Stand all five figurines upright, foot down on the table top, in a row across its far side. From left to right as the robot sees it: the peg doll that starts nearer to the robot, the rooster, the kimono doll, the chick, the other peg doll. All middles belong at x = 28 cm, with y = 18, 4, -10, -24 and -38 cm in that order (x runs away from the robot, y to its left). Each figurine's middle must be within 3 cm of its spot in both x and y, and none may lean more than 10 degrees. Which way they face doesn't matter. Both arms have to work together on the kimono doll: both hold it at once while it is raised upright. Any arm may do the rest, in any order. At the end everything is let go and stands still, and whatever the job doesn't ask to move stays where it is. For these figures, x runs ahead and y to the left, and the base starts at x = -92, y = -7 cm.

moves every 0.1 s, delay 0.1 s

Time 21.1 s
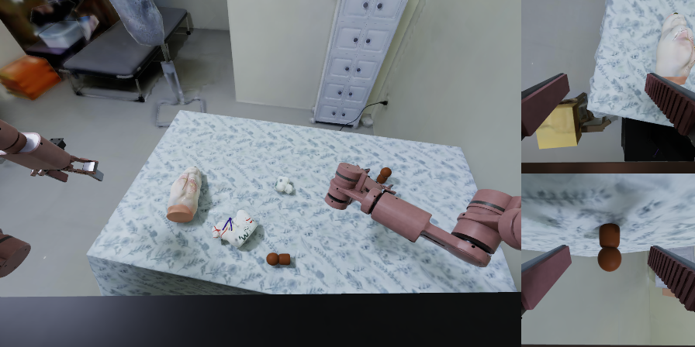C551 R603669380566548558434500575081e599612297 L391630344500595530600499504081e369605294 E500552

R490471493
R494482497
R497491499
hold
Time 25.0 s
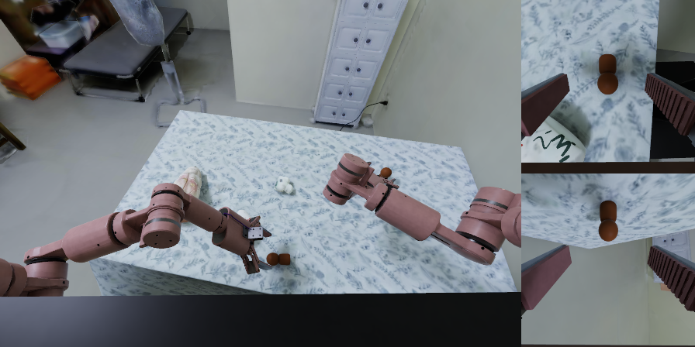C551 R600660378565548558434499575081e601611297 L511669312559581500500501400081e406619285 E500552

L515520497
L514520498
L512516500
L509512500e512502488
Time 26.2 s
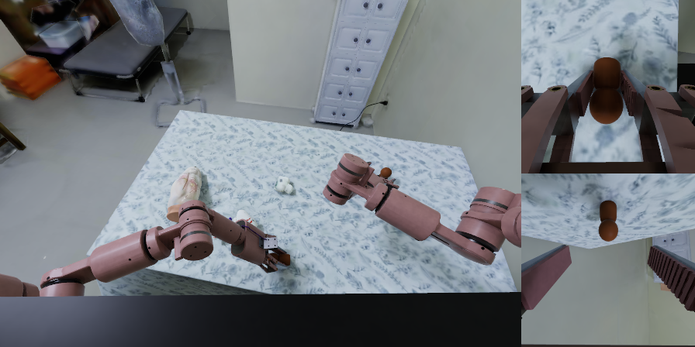C551 R600660378565548558434499575081e601611297 L519680311559581501502500400031e415621277 E500552

L500500500500500500470
L500500500500500500470
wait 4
L500494501
L499488501
L495479510506503500490
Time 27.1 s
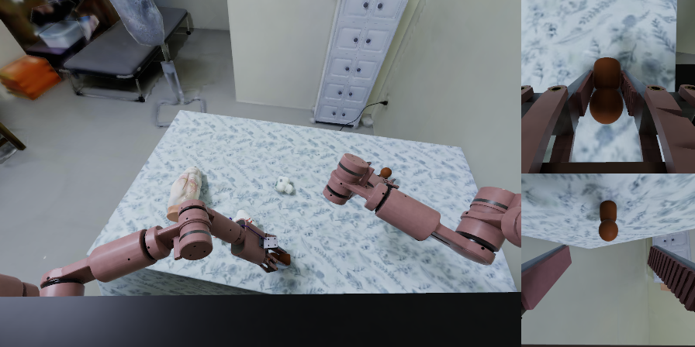C551 R600660378565548558434499575081e601611297 L519678311559581501502500400031e414620278 E500552

L492471518511507501490
L485470533519512504490
L479471548527516505490e490491522
L476479555529518507490e487491522
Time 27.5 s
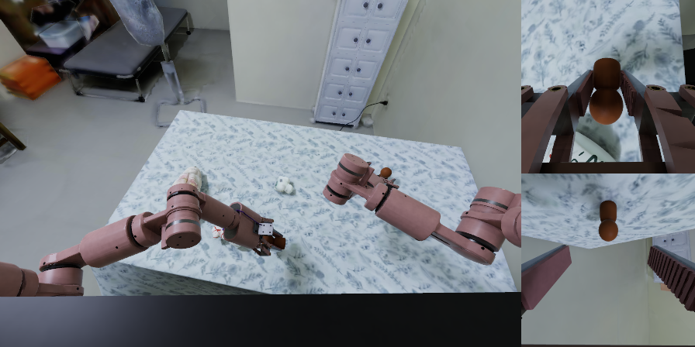C551 R600660378565548558434499575081e601611297 L513665325556582514483528406031e411617286 E500552

L474485557528518509490
L473490559528518511490
L472494560528517512490
L471497559527517514490e485489516
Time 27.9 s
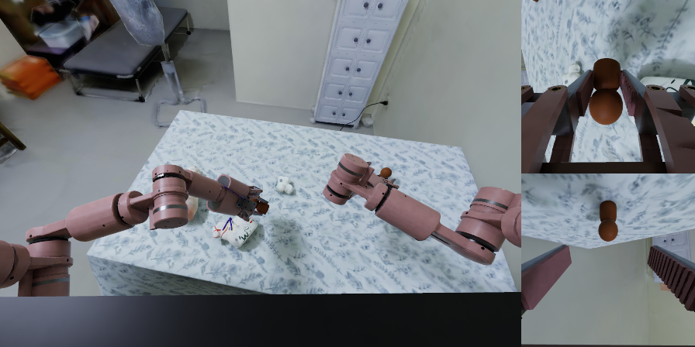C551 R600660378565548558434499575081e601611297 L500661350549580535452558434031e403612296 E500552

L471500559527517517490e489491511
L473503558525516518490
L472505557524516519490
L472507557524516521490e495493507
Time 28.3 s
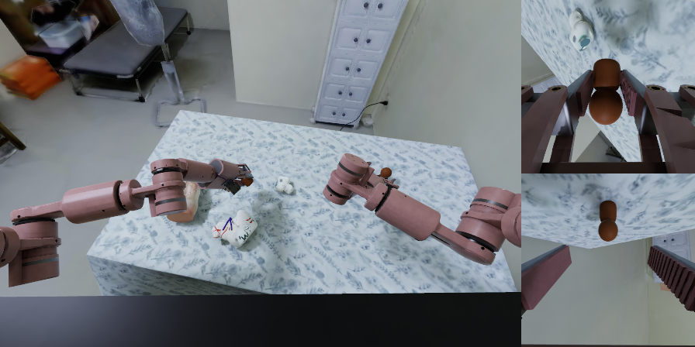C551 R600660378565548558434499575081e601611297 L487662375538575554422558475031e398607303 E500552

L473511555524515523490e501498502
L476515549522514523490
L477518546520513525490
L482518537517511522490e517503496
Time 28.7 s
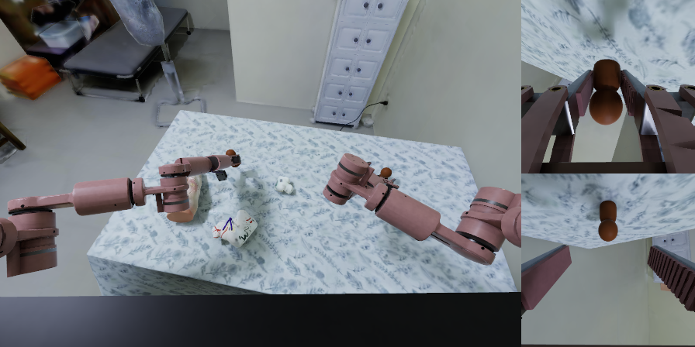C551 R600660378565548558434499575081e601611297 L474668398525566571404526510031e399605305 E500552

L487520526514509520490e520509490
L494522513509505514490
L498520505506504509490
L499516501503502504490
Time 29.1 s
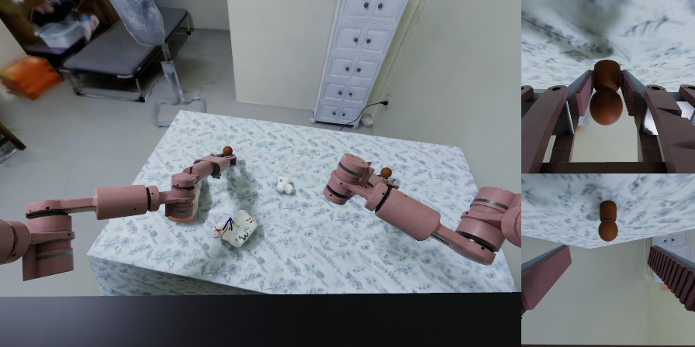C551 R600660378565548558434499575081e601611297 L471676406519559579403501523031e406606303 E500552

L500512500e510508489
L500508500e509508489
L499506499
L500502500
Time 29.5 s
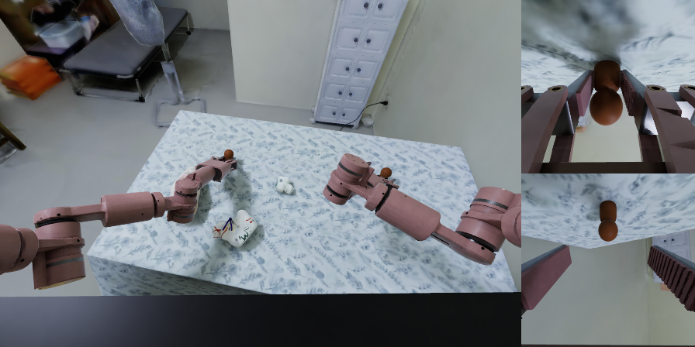C551 R600660378565548558434499575081e601611297 L471679407519558579403500523031e409607301 E500552

hold
hold
hold
L500500500500500500520
L500500500500500500520
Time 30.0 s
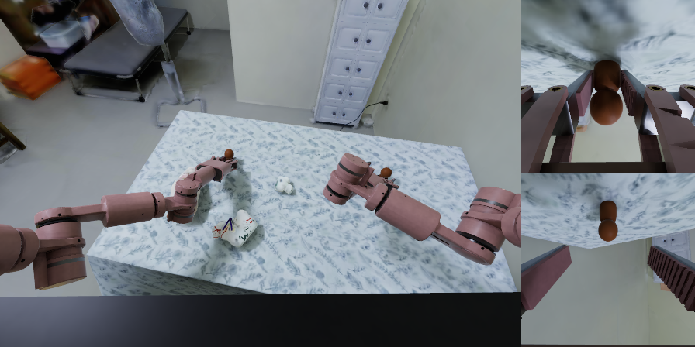C551 R600660378565548558434499575081e601611297 L471679407519558579403500523032e409607301 E500552

L500501499500500500518
hold
hold
hold
